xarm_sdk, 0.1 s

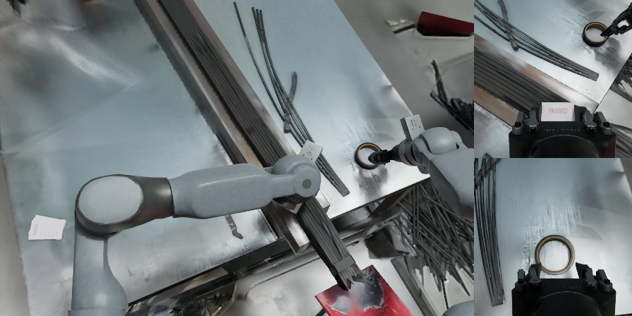R 640 -433 63, 38 10 -92, 25 -97 0, 59. L 521 -177 159, 34 -21 -92, -53 -85 0, 55. Camera 111 4 1197, 43 -1 -90, -3 -100 0
right.set_servo_cartesian([639.9, -433.4, 62.9, -179.9, -23.1, 14.7])
right.set_gripper_position(497)
left.set_servo_cartesian([520.6, -177.0, 159.3, -179.9, -23.3, -32.1])
left.set_gripper_position(457)

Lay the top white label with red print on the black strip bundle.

right.set_servo_cartesian([645.0, -429.5, 59.6, -179.6, -23.2, 14.4])
right.set_gripper_position(835)
left.set_servo_cartesian([520.6, -177.1, 159.2, -180.0, -23.3, -32.1])
left.set_gripper_position(414)
